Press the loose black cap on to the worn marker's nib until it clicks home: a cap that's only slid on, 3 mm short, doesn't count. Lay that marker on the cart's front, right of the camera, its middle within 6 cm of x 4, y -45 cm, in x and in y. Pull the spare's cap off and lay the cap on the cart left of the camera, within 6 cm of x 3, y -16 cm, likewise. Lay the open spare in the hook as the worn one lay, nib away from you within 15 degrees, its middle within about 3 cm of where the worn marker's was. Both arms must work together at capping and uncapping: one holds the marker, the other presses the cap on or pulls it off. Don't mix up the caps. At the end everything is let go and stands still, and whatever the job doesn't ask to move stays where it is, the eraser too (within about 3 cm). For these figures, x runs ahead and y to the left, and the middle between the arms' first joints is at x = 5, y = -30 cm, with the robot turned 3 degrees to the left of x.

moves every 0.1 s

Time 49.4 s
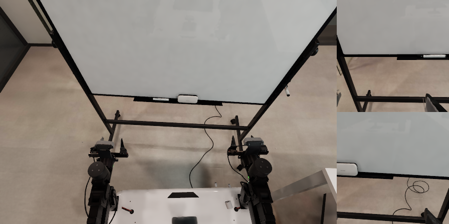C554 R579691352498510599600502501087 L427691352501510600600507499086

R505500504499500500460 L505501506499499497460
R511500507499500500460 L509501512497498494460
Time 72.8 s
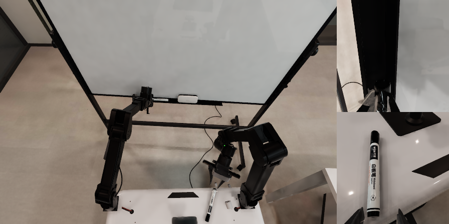C554 R546717305461554426412500547035 L463738445504572569505431572015

R494473558498528501500 L520464457502505500490
R490478560498535502506 L531464446502507499490
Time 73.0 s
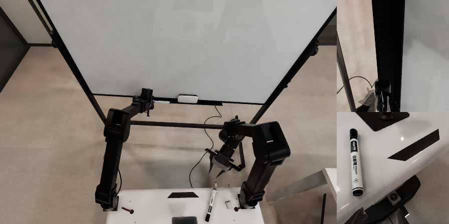C554 R544713316447554435422500563036 L468732435507572569508431572015

R488481556498538502506 L534464443503508499490
R489484552498540503500 L531464442503508499490
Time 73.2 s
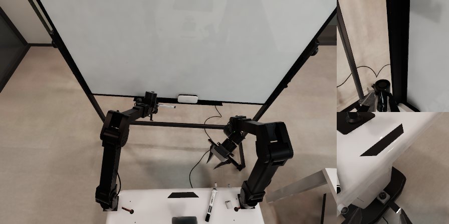C554 R542709326433553448439501580040 L475727424512572568512431571015

R488485554500541503500 L530465442503507499490
R489486554500542504500 L529466441503507499490
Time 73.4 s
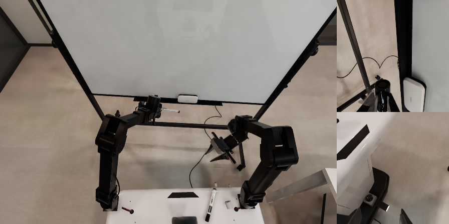C554 R540707334422553467461500592040 L481721412516571568516430570015

R489486556500542504500 L529467441502507499490
R490485556500542505500 L529469441502507499490
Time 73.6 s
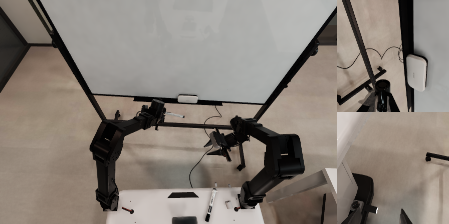C554 R539706341417553483480500598040 L487716404519571568518429568015

R490483557501541505500 L528470440501507500490
R491483551501536506500 L522476447500505501490
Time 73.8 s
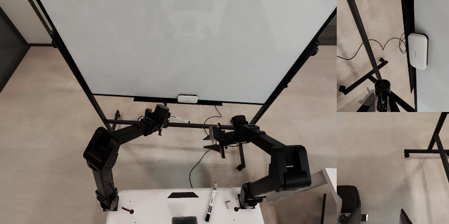C554 R536704351415551509511500599040 L495709390525570567522428566015

R493485546501531505500 L518480455500504501490
R496488534501522503500 L509487470
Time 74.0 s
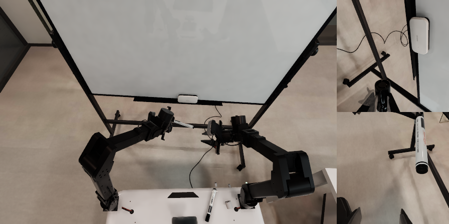C554 R535703358417550524528502596040 L499706382527570566525428565015

R498489524502515502500 L504492481500501501490
R499491514503508502500 L499496491
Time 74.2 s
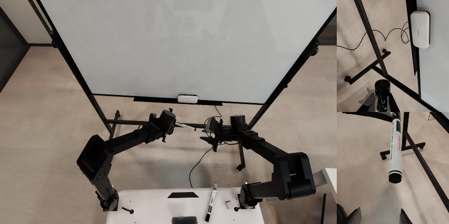C554 R535702360419551529535502594040 L501705380528570566525428565015

R499493509503503502500 L497498496
R498493507504501501500 L497498499
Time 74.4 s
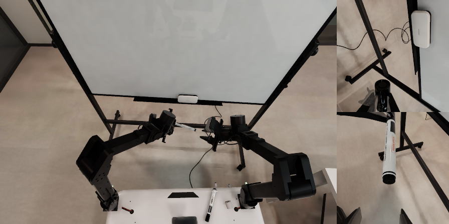C554 R535702361419550531538503592040 L500705379528570566526429565015

R498493506504500501500 L497498499
R498493506504500501500 L498498499
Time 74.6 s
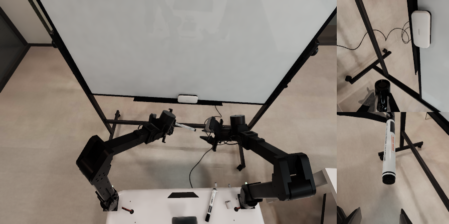C554 R534702361420550531538503592040 L500705379528570566526429565015

R499493506504500501500 L498498499
R499494504503500501500 L498498500
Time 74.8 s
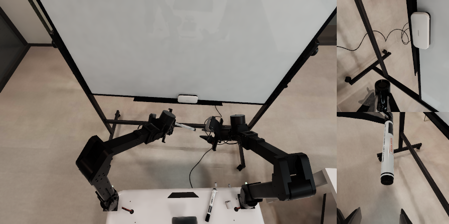C554 R534702362419550532538502592040 L500704379527570566525428565015

R499495503
R499497502
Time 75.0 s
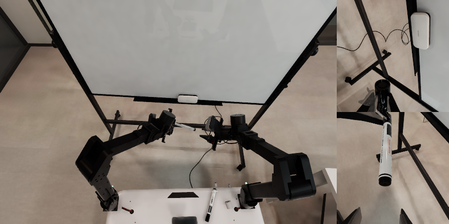C554 R534701362419549533538501592040 L500704379527570566525428565015

R499498501
hold
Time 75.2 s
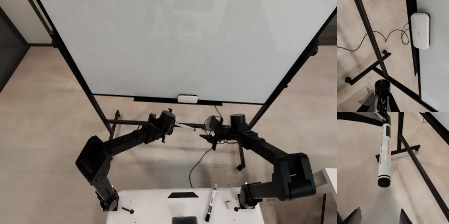C554 R534701363419549533538501592040 L500704379527570566525428565015

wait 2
R495500502
R490501505
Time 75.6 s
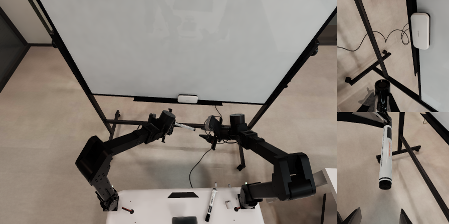C554 R533701363419548532537501593040 L500704379527570566525428565015

R482504511
R476506516500501498500
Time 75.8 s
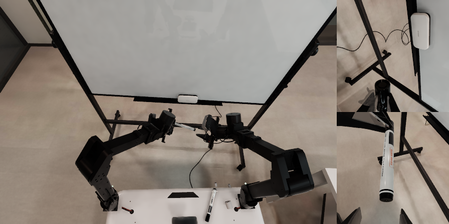C554 R529701364418548531536501593040 L500704379527570566525428565015

R477504516
R481502514
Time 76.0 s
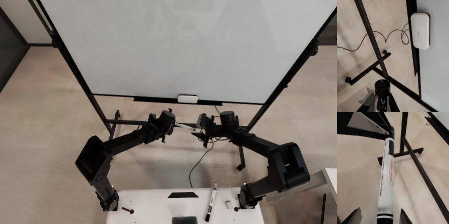C554 R523702367418549531536501593040 L500704379527570566525428565015

R486502510
R490502509
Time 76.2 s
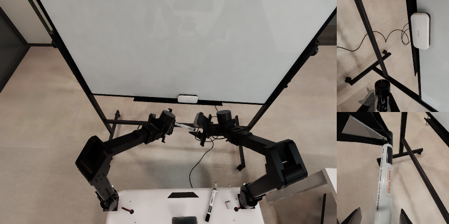C554 R521702368419549531536501593040 L500704379527570566525428565015

R495502506
R500502504
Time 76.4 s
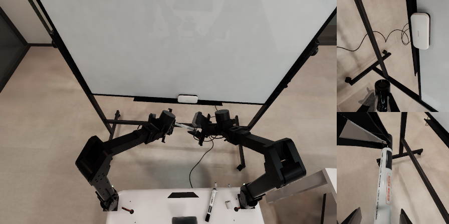C554 R520702368419549531536501593040 L500704379527570566525428565015

R502502503500501499460
R502502502500501499460
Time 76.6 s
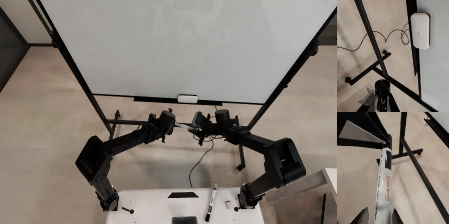C554 R520702369419549532537501593026 L500704379527570566525428565015

R501502501500501499475
R501502501500501499487
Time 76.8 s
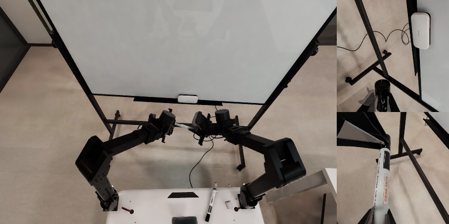C554 R520702369419549532537501593015 L500704379527570566526429565015

R501502501500501499487
R502502501500501499487
R505505499498501498490 L493501503501497501490
R508509498497502498490 L486502506501495503490
R512512495495503497490 L477503509502493506490
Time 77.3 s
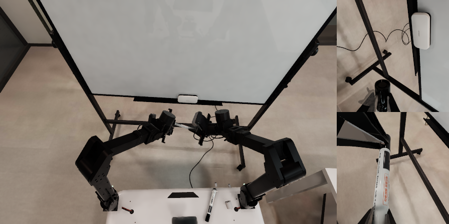C554 R520702369419549532537501593014 L500704378527570566526429565015

R516514494494504496490 L468504513503490508490
R521513492495503496490 L463504516503490508490
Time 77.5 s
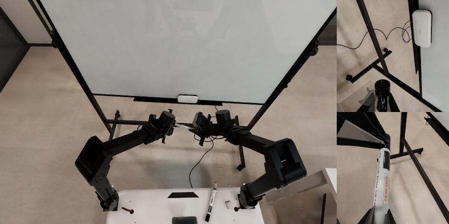C554 R521702368419549531537502593014 L501704378530570565526429565015

R525513491495503496490 L458503520503489509490
R525513490495503496490 L452504523504487511490
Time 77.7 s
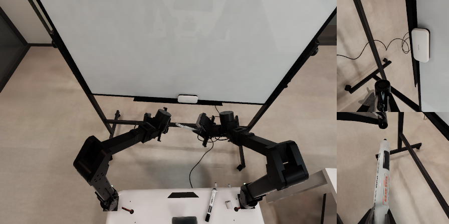C554 R526705367421553533540504591015 L490705383518570569524429566015

R516507491497501498490 L476501509502496505490
R506498495 L496502499
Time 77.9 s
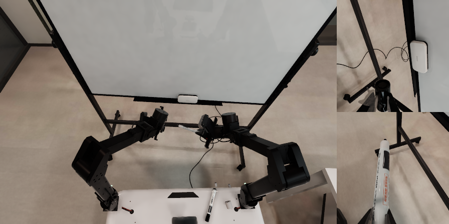C554 R529706366423554533542504591015 L487705384515570570524429566015

R501497496 L499502499
R498498496 L501502499
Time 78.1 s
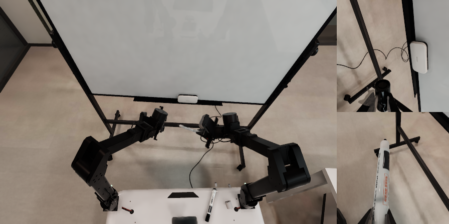C554 R530706366423554533542504591015 L486705384515570570524429566015

R498498496 L501502499
R498498497 L501502499
R498498497 L501502499
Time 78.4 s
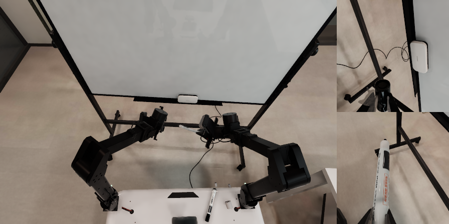C554 R529706366422554532541504591015 L487705384515570570525429566015

R498498498 L501502499
R499499498
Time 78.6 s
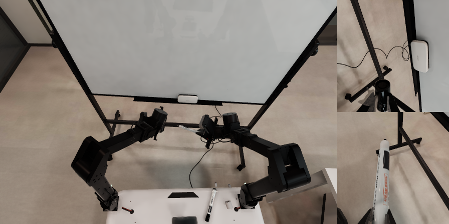C554 R529705366422554532540504591015 L487705384516570570525429566015

hold
hold
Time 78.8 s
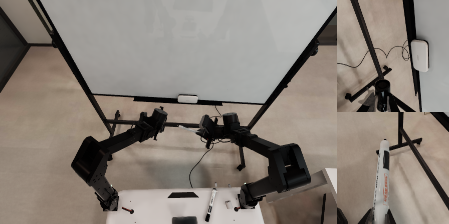C554 R529705365422554532540504592015 L487705384516570570525429566015

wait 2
R507499501500502500490 L499501493498502501490
R514499503501504500490 L497501486497504503490
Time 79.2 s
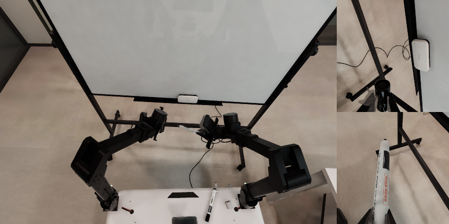C554 R531705366422553533541504591015 L486705382516571569526430566015

R533498506501509500490 L493503467492509507490
R547497509501513500490 L490505451489513509490
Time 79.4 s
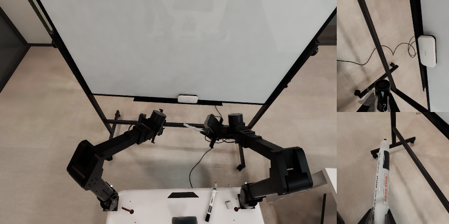C554 R538705367425553539548504588015 L485705376518574565533434567015

R561495511501517499490 L488507435485518512490
R567495511501519500490 L485509428483521514490
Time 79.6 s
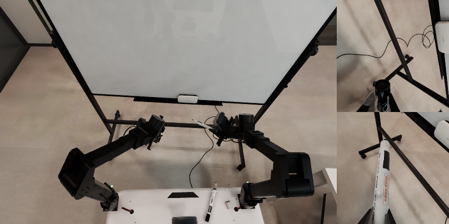C554 R546704370428553546555503583015 L484706367519579558541440568015

R570495511501520500490 L484509423482522516490
R570495511501519500490 L482510422481522516490
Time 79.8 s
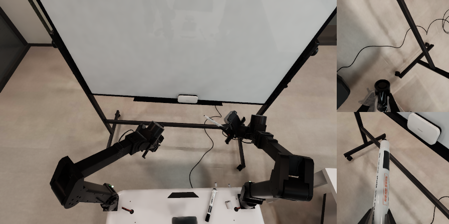C554 R563703373438552558569502572015 L482707349520588543559454566015

R570493512501519500490 L481510422481522516490
R571493513502519500490 L480509422481522516490
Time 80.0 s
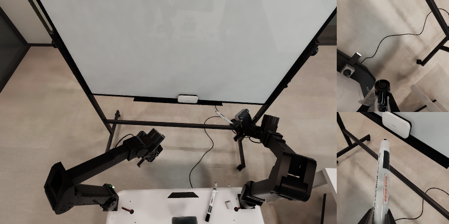C554 R577701376446552566578501562015 L479708334518594530571466562015

R570494512501519500490 L479508422482521517490
R571494512501519500490 L478507423482521517490
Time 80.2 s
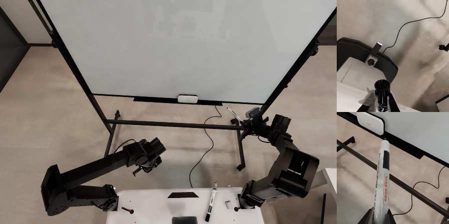C554 R591700379455551573586501552015 L477709319513598518583479552015

R572493513502520501490 L478509426484517515490
R572493513502521501490 L479510430486514513490
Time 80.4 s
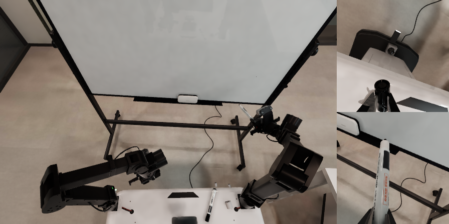C554 R604699382465550579592501540015 L474710305507599507590490542015

R573492514502521500490 L482512441491507509490
R574492514502521500490 L486514451495501505490
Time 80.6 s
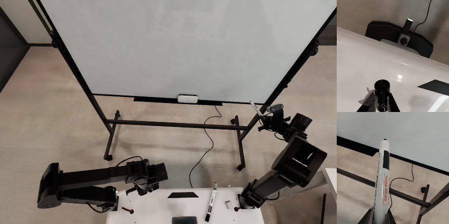C554 R617698385475549584596501529015 L472712294504600502593496537015

R576493513501522500490 L489511467498498503490
R576493513501523500490 L493508479499497502490
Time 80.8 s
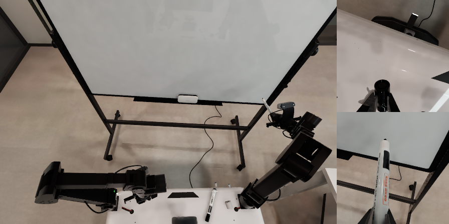C554 R631697388486548586599501516015 L471714288503600500593497537015

R575493514501522500490 L496504491500497502490
R572494514501520500490 L496502497500497502490
